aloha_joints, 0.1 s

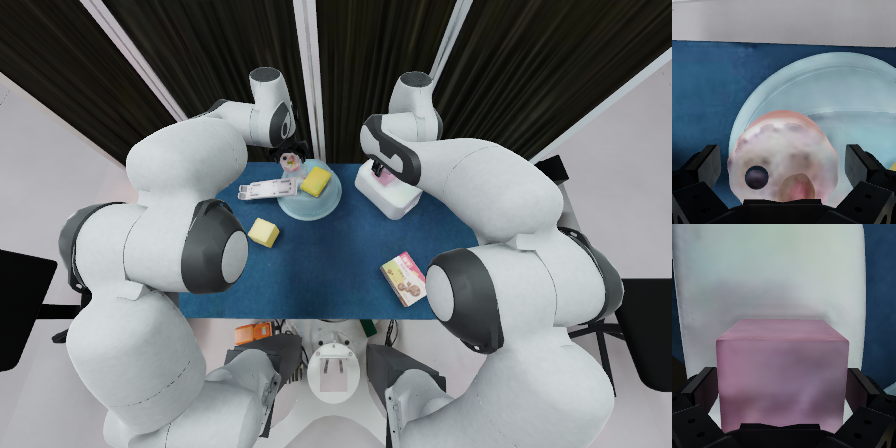R joints 6 37 6 -86 -4 122 102, 690 -112 141, -2 -1 -100, -73 69 1, 85. L joints 0 36 -2 -91 1 126 -54, 691 231 124, -2 0 -100, 12 -99 0, 85. Camera 191 11 858, 35 4 -93, 11 -99 0
[0.004, 0.623, -0.039, -1.592, 0.026, 2.198, -0.946, 1.00, 0.113, 0.645, 0.101, -1.507, -0.069, 2.125, 1.775, 1.00]

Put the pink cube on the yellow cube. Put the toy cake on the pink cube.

[0.005, 0.607, -0.039, -1.625, 0.026, 2.232, -0.945, 1.00, 0.112, 0.636, 0.100, -1.552, -0.070, 2.184, 1.777, 1.00]
